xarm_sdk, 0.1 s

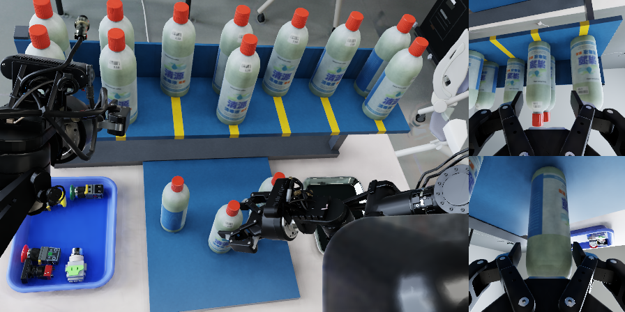R 389 19 143, 36 64 -68, -88 48 0, 74. L 428 283 480, 80 -12 -59, 15 99 0, 72. Camera -7 193 994, 54 -20 -82, -10 -98 17
right.set_servo_cartesian([389.4, 18.8, 142.7, -179.7, 47.2, -118.6])
right.set_gripper_position(723)
left.set_servo_cartesian([428.3, 283.2, 479.9, 179.9, 53.9, 171.1])
left.set_gripper_position(696)

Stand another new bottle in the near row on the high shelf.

right.set_servo_cartesian([384.4, 20.2, 141.5, -180.3, 46.9, -127.6])
right.set_gripper_position(730)
left.set_servo_cartesian([428.1, 283.3, 479.8, 179.9, 53.9, 171.0])
left.set_gripper_position(707)
